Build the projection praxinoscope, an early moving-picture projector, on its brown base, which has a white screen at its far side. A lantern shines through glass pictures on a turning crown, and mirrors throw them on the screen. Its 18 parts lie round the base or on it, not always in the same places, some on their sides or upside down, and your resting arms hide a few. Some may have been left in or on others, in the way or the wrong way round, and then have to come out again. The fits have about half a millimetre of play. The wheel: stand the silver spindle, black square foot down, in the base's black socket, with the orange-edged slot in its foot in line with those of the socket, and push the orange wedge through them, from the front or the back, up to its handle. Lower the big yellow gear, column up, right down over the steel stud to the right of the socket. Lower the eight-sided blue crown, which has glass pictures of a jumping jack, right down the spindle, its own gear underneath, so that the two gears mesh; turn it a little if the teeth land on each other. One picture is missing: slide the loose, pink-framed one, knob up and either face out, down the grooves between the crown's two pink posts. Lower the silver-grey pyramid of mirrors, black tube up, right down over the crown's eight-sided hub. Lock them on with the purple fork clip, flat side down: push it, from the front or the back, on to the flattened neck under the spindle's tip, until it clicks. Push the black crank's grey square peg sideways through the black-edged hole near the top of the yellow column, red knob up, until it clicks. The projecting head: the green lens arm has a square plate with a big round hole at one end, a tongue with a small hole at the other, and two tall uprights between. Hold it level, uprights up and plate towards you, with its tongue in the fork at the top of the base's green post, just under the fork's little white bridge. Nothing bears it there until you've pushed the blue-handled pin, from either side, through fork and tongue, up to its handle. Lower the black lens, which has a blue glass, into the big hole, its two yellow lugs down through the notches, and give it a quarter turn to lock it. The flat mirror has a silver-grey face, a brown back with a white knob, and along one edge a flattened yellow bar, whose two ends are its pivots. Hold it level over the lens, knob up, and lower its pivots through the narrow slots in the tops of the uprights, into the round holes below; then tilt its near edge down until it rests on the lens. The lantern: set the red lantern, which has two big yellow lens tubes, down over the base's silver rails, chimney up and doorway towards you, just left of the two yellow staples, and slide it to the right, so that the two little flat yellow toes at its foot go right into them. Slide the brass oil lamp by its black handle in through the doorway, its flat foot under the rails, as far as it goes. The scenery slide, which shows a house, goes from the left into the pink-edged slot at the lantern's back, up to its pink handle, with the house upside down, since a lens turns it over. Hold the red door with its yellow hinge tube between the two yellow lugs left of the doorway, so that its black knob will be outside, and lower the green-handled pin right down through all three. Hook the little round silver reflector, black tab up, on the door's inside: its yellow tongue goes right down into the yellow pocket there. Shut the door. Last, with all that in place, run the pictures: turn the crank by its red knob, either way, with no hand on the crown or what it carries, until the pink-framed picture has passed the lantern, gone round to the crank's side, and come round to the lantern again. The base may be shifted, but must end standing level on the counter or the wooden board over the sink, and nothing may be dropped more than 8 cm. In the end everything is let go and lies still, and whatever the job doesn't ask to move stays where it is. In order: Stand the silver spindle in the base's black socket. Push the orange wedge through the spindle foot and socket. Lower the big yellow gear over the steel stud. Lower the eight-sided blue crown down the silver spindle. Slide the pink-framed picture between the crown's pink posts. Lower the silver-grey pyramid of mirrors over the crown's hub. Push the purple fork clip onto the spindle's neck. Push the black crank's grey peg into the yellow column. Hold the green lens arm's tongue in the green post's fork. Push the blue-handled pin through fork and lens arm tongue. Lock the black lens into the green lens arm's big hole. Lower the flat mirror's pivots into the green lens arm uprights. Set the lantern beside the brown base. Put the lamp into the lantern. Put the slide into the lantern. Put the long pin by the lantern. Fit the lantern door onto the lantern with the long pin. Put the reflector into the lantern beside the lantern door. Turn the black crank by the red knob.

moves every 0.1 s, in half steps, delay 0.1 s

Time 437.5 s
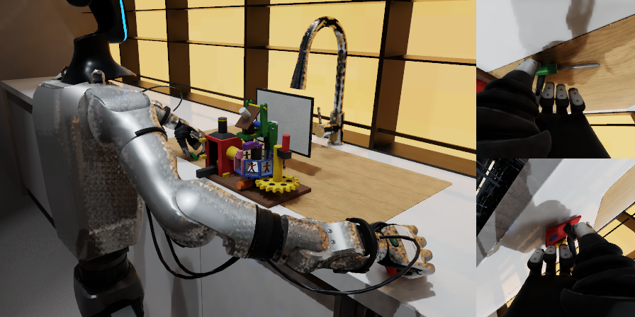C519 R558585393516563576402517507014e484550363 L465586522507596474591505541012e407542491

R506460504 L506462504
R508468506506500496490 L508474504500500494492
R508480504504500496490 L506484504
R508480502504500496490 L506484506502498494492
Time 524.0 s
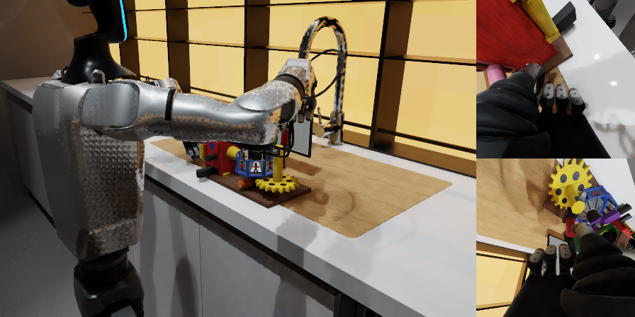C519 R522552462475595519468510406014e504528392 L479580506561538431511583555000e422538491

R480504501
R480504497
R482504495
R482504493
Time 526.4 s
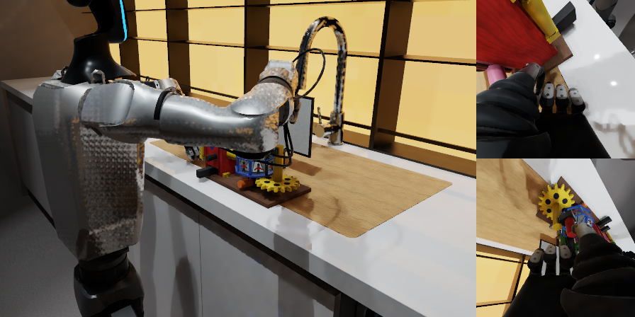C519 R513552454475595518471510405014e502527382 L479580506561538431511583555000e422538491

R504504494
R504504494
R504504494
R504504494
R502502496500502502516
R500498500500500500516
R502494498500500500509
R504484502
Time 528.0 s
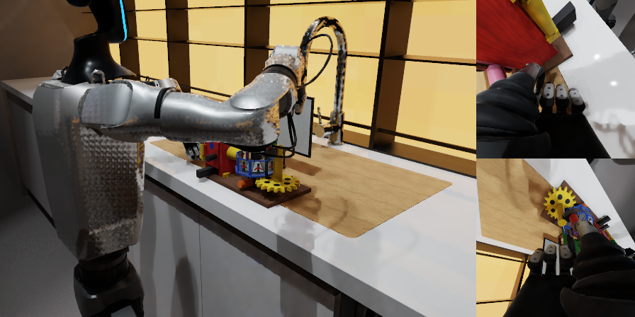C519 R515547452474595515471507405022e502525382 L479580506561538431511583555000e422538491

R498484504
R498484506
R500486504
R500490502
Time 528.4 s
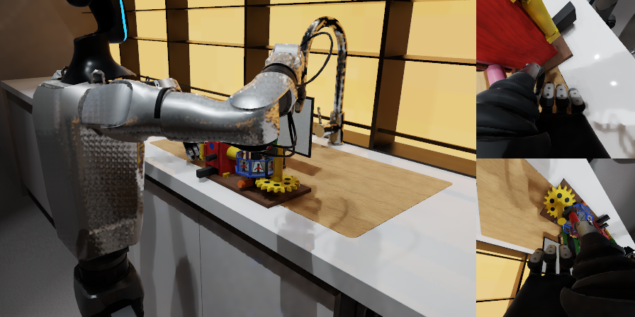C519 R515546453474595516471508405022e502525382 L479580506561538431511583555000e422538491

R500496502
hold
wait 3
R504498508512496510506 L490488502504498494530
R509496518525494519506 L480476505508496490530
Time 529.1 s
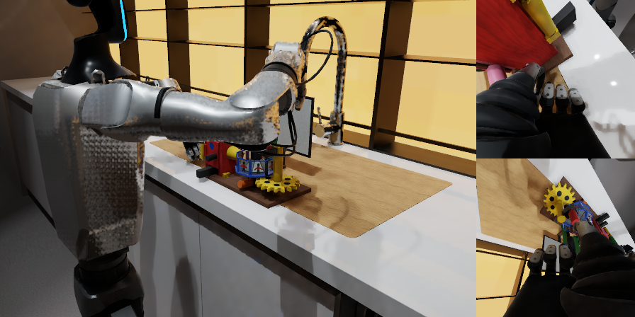C519 R515545453473594519471511405024e502525383 L478580507562538432511582556010e419538491

R511496520533492525500 L470456505513494480517
R511496520535494527500 L468442503517492471500
R513494516535496527500 L468434505523490465500
R512494512535498527500 L474428503525490461500
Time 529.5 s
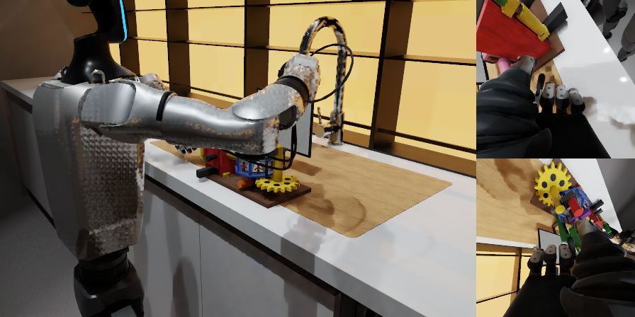C519 R517544457460585534472524407026e502529384 L471575509569538439515576563025e409538491

R514492506537500527500 L482428505527492457500
R514492504537502529500 L486430506529492457500
R514488500537506527500 L492432508530490455500
R516488495535508527500 L492434508530488455500
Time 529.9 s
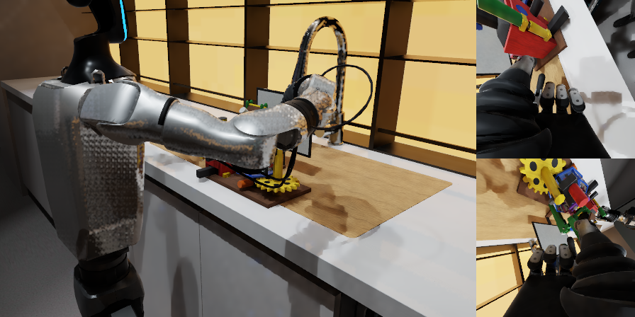C519 R520544458448568552465538414026e502534384 L465568510580531449523562575025e394538488

R516486489535510527500 L496434510530488455500
R516484487537510527500 L496434512530490455500e459518471
R515484481535514525500 L496436512532488455500e467532469
R515482477535516525500 L491440516535486459500
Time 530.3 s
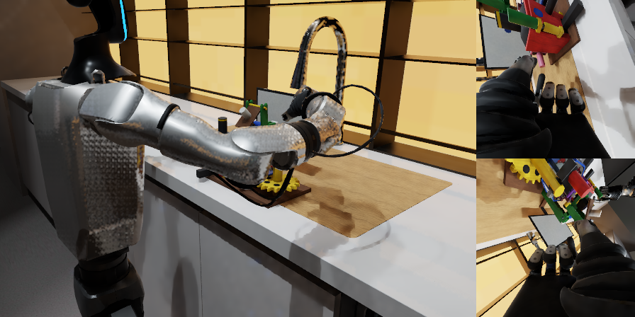C519 R524542457444547568451548427026e500539383 L462561511590517459529545584025e385539482

R515480471533516525500 L489442516535486461500
R515478469533518523500 L486446514533486461500
R515476463533520521500 L484452513533486463500
R513476462531522521500 L482454511533486463500
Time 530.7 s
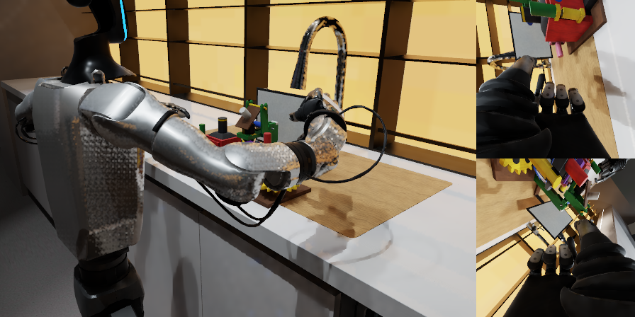C519 R528540452448524582436552444026e498543378 L460554513595501470529523593025e381546477

R513476460531524521500 L480454509533488465500
R511476458531524521500 L478456507531486465500
R508476454529526519500 L478456507531486467500
R508474450527526519500 L478456505529486467500
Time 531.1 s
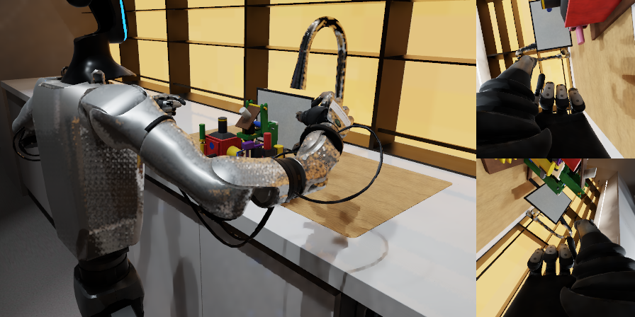C519 R531537444461503592421551465026e493545370 L457546515596483478523500597025e381554472

R506476448525528519500 L480456503529486469500e519542479
R504476448525530517500 L480456503529486467500e525542481
R500480452523528515500 L486470500519490479500
R497482458518524511500 L492486498512496494500
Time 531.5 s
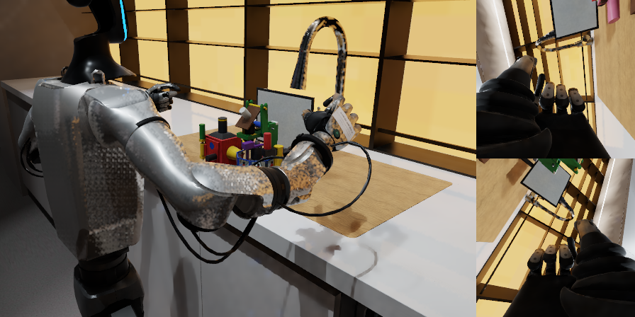C519 R534534433483484597410544492026e487544362 L453538516592465483511479597025e384561469

R495486466514520510500 L498500496
R495490480508512506500 L498502496
R493494484506508506500 L498500496
R493498484506508506500 L498502494
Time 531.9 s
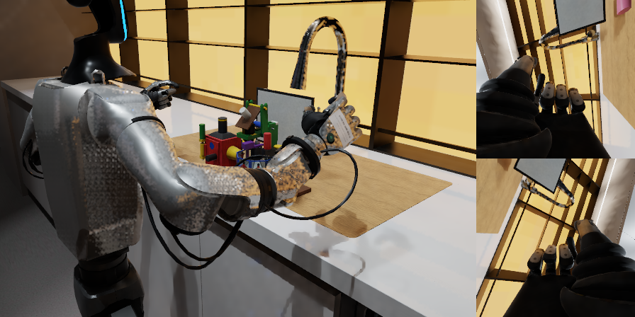C519 R534532428494477597409540504026e484542358 L453538517592465483510478597025e385562469

R491502484504510506500 L498500496
R492500486504510504500 L500498496
R492502486502508506500
R492500486502508504500
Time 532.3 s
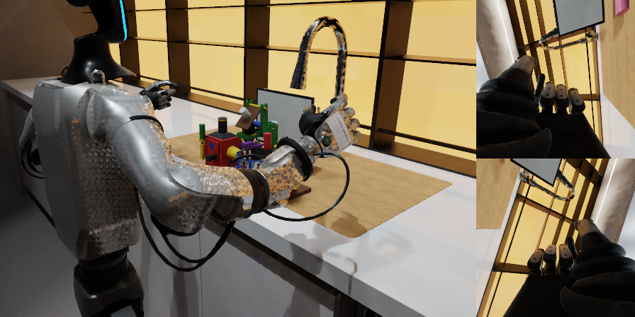C519 R534531425502473596408537512026e482542356 L453538516592466482511478597025e385561469

R494502488502506504500
R494502494
R494504500
R494506502
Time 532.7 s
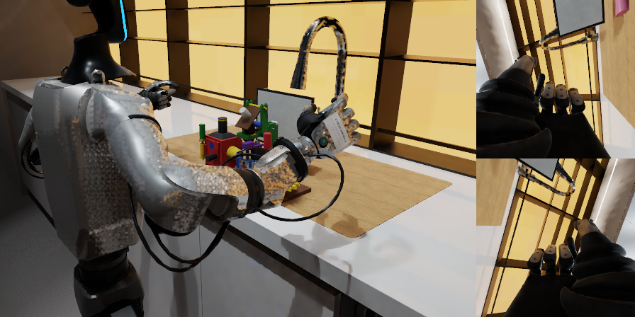C519 R534530423506470595408536517026e481541355 L453538516592466482511478597025e384561469

R494508502
R494508502
R496506500
R498504500
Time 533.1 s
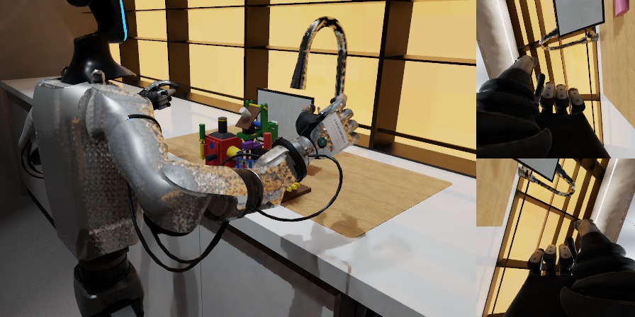C519 R533531423506471595408536516026e481541355 L453538516592466482511478597025e384561469

hold
hold
hold
hold
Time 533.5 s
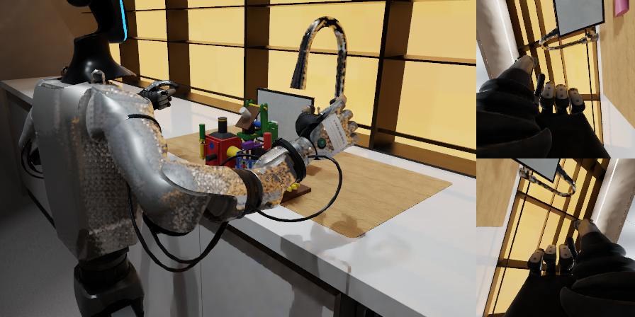C519 R533531423506471596408535516026e481541355 L453538516592466482511478597025e384561469

hold
hold
hold
hold
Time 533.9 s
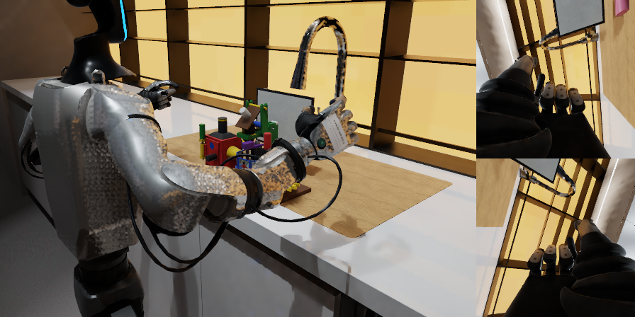C519 R533531423505472596408535516026e481541355 L453538516592466482511478597025e384561469

hold
hold
hold
hold
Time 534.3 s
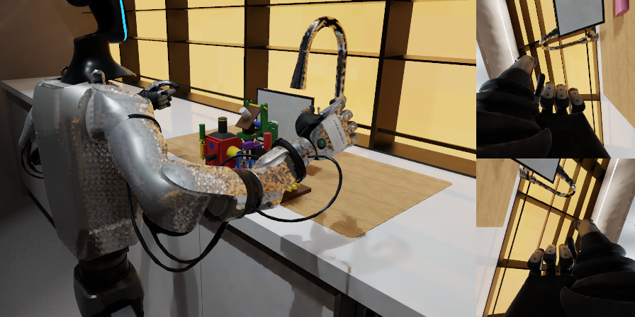C519 R533531423505471596408535516026e481541355 L453538516592466482511478597026e384561469

hold
hold
hold
hold
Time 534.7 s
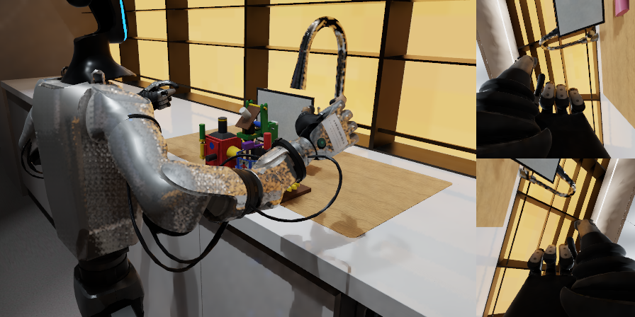C519 R533531423505471596408535516026e481541355 L453538516592466482511478597026e384561469

done
